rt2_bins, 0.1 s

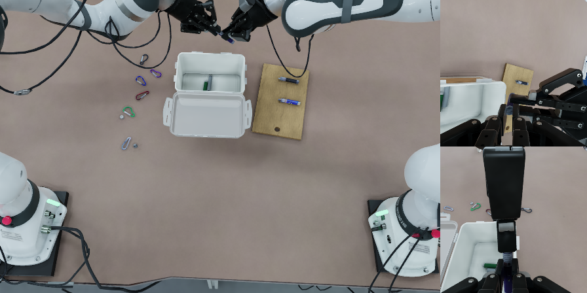R 504 -12 211, -1 70 -72, 100 1 -1, 13. L 502 21 231, 2 -69 -72, 11 -72 69, 12. Camera -271 -11 1123, 41 1 -91, 3 -100 1

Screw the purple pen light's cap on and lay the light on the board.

0 128 128 128 128 128 128 254 128 128 128 131 99 98 255
